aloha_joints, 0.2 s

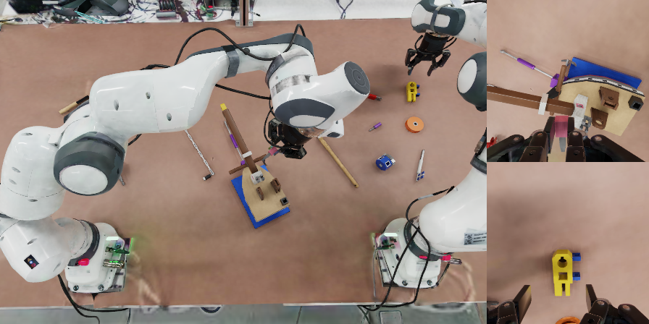R joints -3 39 -11 -88 -1 112 1, 620 -675 95, -28 -9 -96, -17 -98 14, 63. L joints -48 43 -40 -63 29 79 -36, 233 -72 272, 0 34 -94, -73 -64 -24, 15. Camera -85 18 1042, 34 0 -94, -1 -100 -1
[-0.838, 0.754, -0.697, -1.104, 0.503, 1.371, -0.629, 0.18, -0.044, 0.682, -0.185, -1.527, -0.016, 1.955, 0.012, 0.75]

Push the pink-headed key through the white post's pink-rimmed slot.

[-0.891, 0.839, -0.687, -1.014, 0.549, 1.377, -0.541, 0.00, -0.044, 0.682, -0.185, -1.527, -0.016, 1.955, 0.012, 0.75]
